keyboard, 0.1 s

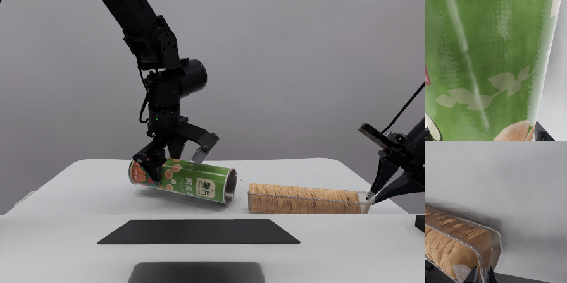R 255 210 507, -52 83 20, 77 56 -29, 6. L -92 215 649, -4 97 25, -38 22 -90, 69. Camera 267, 0 23 97, 100 0 0

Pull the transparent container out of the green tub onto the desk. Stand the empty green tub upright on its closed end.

R> f1 q4 x6 L> x11
